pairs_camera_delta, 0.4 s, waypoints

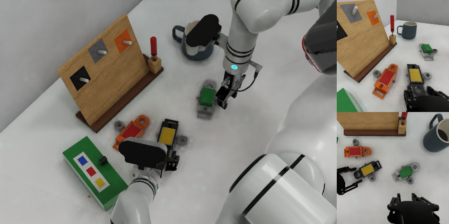R 146 -34 1144, 0 50 87, 63 -67 39, 34. L -14 103 1159, 16 -24 96, 97 19 -12, 48. Camera 1079, 0 -50 -87

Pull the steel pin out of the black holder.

R: position x=-6 y=+47 z=-18 rotation rx=+0.0 ry=+0.4 rz=-0.2 grip=+1 | L: position x=+2 y=-3 z=+6 rotation rx=+0.2 ry=+0.0 rz=+0.1 grip=-1
